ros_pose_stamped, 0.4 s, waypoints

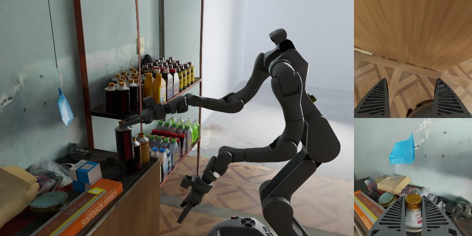R 786 35 76, 90 36 -26, 36 -93 -6, 41. L 447 216 -323, 51 -2 -86, -1 -100 2, 119. Base. Camera 283 1613 706, 12 -93 -34, -99 -13 0
right_pose: {position: {x: 0.7858, y: 0.0346, z: 0.0765}, orientation: {x: -0.783, y: -0.126, z: -0.594, w: 0.134}}
right_gripper: {position: 0.0412}
left_pose: {position: {x: 0.4470, y: 0.2160, z: -0.3234}, orientation: {x: 0.965, y: -0.001, z: 0.264, w: 0.008}}
left_gripper: {position: 0.1187}
base: {forward: 0.0000, left: 0.0000, turn_left: 0.000}

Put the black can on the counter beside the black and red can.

right_pose: {position: {x: 0.8014, y: 0.0340, z: -0.0118}, orientation: {x: -0.785, y: -0.119, z: -0.598, w: 0.109}}
right_gripper: {position: 0.0000}
left_pose: {position: {x: 0.4470, y: 0.2160, z: -0.3234}, orientation: {x: 0.964, y: -0.001, z: 0.264, w: 0.008}}
base: {forward: -0.0001, left: 0.0000, turn_left: -0.001}
